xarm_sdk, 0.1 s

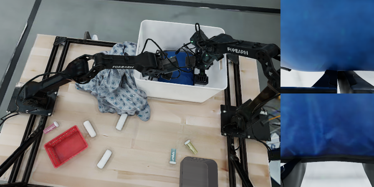R 224 -261 53, -1 8 -100, 100 -1 -1, 64. L 230 -71 35, 49 -14 -86, -82 26 -51, 0. Camera -230 -25 873, 36 3 -93, 11 -99 2
right.set_servo_cartesian([224.3, -261.4, 53.3, -179.6, -4.4, 89.2])
right.set_gripper_position(686)
left.set_servo_cartesian([229.8, -71.4, 34.5, -149.4, 0.7, -107.4])
left.set_gripper_position(0)

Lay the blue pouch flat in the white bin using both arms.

right.set_servo_cartesian([223.8, -255.7, 46.9, -179.8, -4.9, 89.7])
right.set_gripper_position(685)
left.set_servo_cartesian([226.2, -77.0, 30.8, -149.4, -0.3, -107.6])
